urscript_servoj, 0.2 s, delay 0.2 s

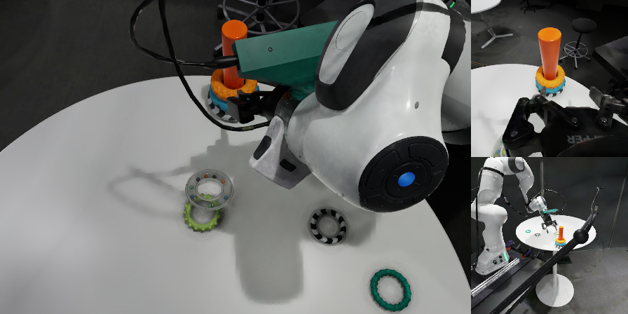R joints 7 26 -7 -123 -45 115 -30, 457 -161 122, -33 -69 -64, -90 44 -2, 88. Camera 729 62 573, -30 -32 -90, -75 66 1
servoj([0.1200, 0.4479, -0.1258, -2.1397, -0.7888, 2.0037, -0.5296])
rq_move(0)

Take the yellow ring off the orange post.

servoj([0.1341, 0.5171, -0.1310, -2.1083, -0.8764, 2.0272, -0.5262])
